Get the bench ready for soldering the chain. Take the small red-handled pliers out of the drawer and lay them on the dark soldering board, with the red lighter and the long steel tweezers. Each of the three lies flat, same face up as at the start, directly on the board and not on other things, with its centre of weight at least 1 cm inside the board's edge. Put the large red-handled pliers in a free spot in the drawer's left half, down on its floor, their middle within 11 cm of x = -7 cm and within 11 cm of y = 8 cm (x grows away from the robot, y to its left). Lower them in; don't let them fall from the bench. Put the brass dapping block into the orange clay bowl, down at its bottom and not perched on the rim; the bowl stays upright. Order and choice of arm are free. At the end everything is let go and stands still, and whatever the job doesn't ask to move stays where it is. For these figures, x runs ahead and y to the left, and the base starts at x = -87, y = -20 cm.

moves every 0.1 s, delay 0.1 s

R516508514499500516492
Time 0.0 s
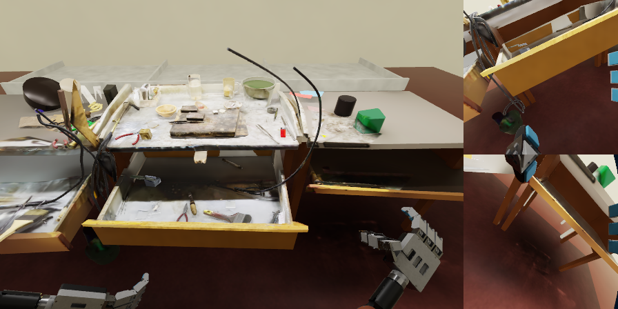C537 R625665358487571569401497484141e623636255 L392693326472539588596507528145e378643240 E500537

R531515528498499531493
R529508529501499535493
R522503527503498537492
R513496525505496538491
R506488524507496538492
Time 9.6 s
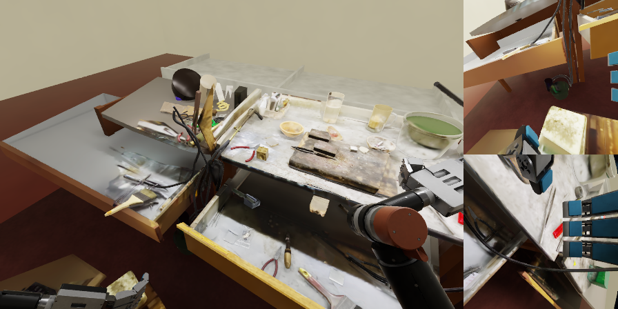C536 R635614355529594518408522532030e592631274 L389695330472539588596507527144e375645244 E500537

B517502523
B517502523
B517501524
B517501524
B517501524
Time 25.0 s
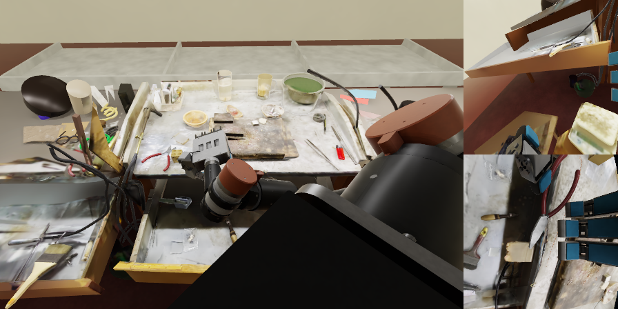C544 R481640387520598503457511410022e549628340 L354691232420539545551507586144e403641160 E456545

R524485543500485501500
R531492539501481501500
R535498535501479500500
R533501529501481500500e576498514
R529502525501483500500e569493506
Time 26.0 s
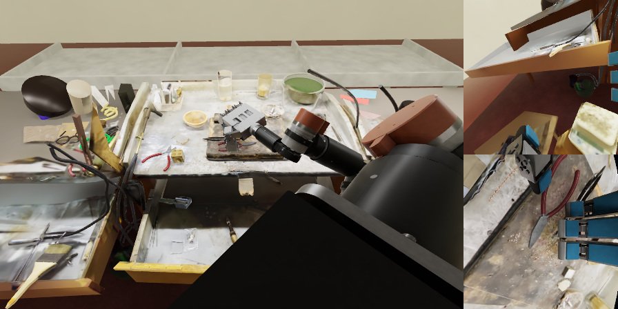C544 R502639413515598511501511401022e596625358 L354691232420539545551507586144e403641160 E456545

R500500500500500499524e498504494
R500497499501499500515e498505492
R500497497501500501509
R500499498
R499500499
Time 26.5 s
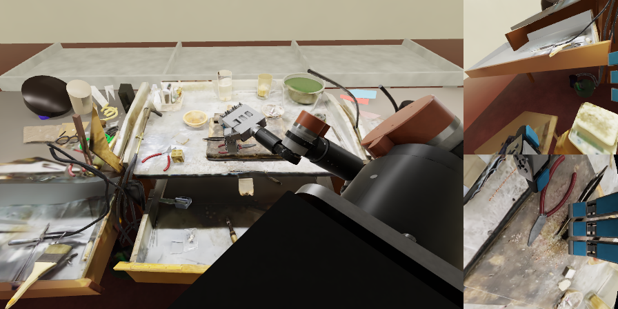C544 R503640413516598513501513401047e595627355 L354691232420539545551507586144e403641160 E456545

hold
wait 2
R501492500
R501484500
R496483500502499501511
R492485498505499503511
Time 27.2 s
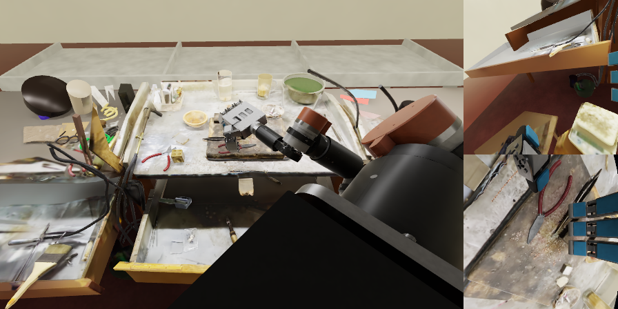C544 R502636413516598513501513401050e594627356 L354691232420539545551507586144e403641160 E456545

R480493495506498505513e489510485
R468500493505495506510e484513481
R457503491502493506517
R449503490501491506514
R445503490499489505520
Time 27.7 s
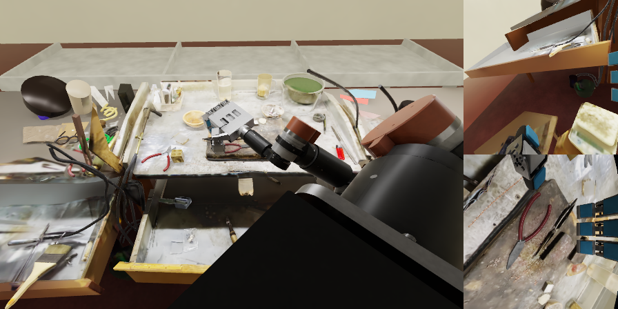C544 R485634409504597522508522403075e586630352 L354691232420539545551507586144e403641160 E456545

R443505490496489503516
R442504490496489503521
R442504490496489503516
R445505491496489502513
R447505491497490502508
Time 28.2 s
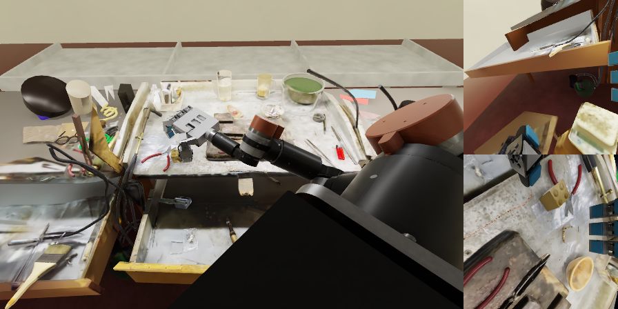C544 R457637404494599516526517405105e570627357 L354691232420539545551507586144e403641160 E456545

R456503493498495501500
R464502493499498501500
R481501496
R496500499
hold
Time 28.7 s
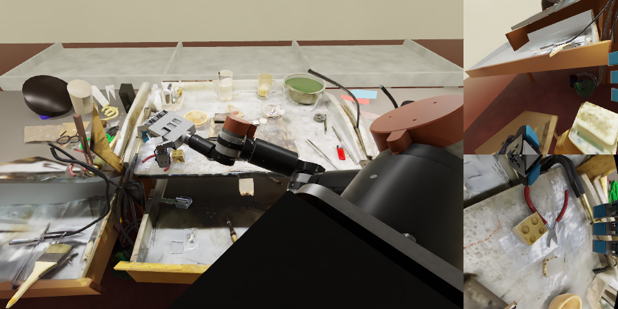C544 R436639401490599511535514407112e554623357 L354691232420539545551507586144e403641160 E456545

hold
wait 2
R501505500497500495500
R502512500494501491500
R502511501494501492500
R502510500495501492500
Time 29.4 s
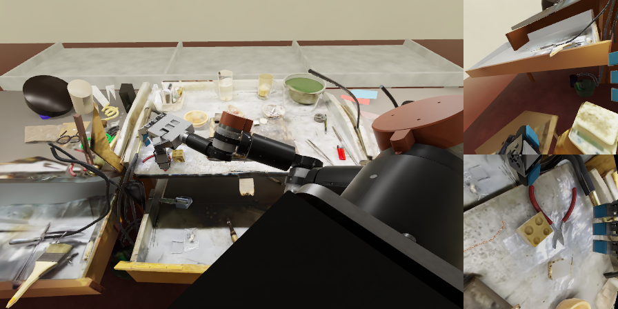C544 R436643401499600505535505407113e553619360 L354691232420539545551507586144e403641160 E456545

R501511501497501495500
R500512501
R501508500
R501504499
R500503500
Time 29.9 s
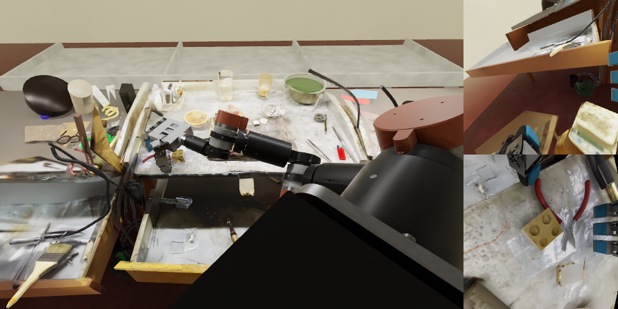C544 R437648401504600501534499406114e551617362 L354691232420539545551507586144e403641160 E456545

R500503500
hold
hold
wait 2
R499498500
R499497500
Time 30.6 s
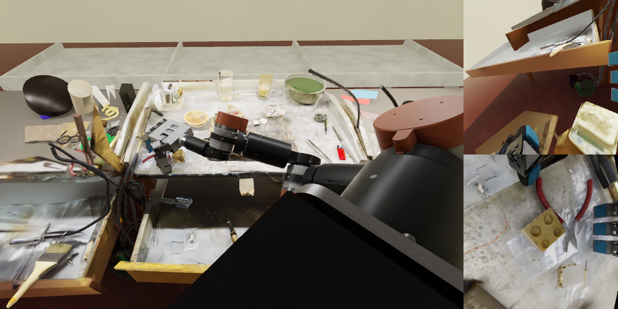C544 R437649401504600501534499406114e551618361 L354691232420539545551507586144e403641160 E456545

R499498501501499500492
R499499501502499501492
R500500502502500501492
R500501502502500500494
hold
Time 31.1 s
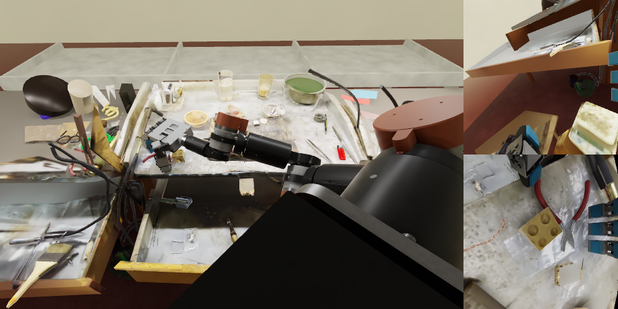C544 R436648402504600504535502406100e551618361 L354691232420539545551507586144e403641160 E456545

hold
R500500500500500500487
R500500500500500500488
hold
hold
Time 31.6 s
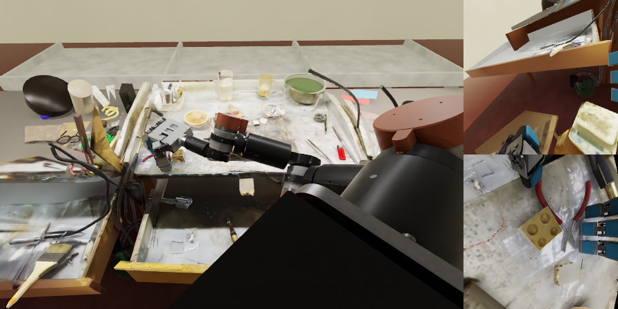C544 R436649402504600504535503406087e551618361 L354691232420539545551507586144e403641160 E456545

hold
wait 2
R500500500500500500476
R500499500500500500476
hold
R500498500
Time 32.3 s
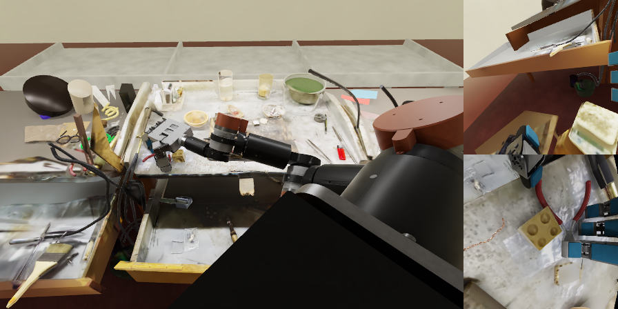C544 R436649402504600504535503406069e551618361 L354691232420539545551507586144e403641160 E456545

R500494500
R500491500
R500489500
R499487500
R499492500
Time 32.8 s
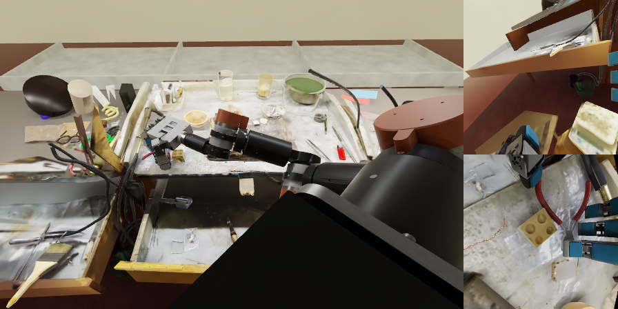C544 R436645401504600504535503406069e551617362 L354691232420539545551507586144e403641160 E456545

R500498500
hold
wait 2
R499488489501500502500
R499477478502500503500
R501475464503500505500
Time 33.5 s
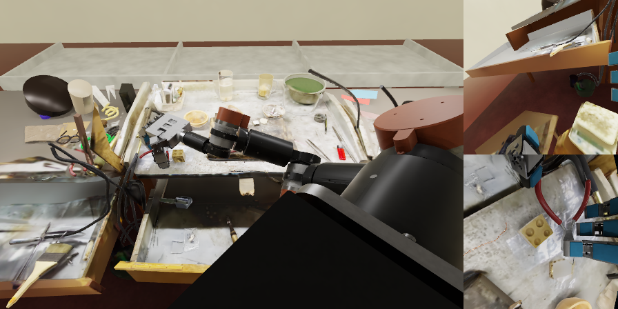C544 R436642400503600505535504406069e551617362 L354691232420539545551507586144e403641160 E456545

R502474454504500506500
R508488447502503503500
R514500443500506501500
R517515444499507501500
R519527448499509500500
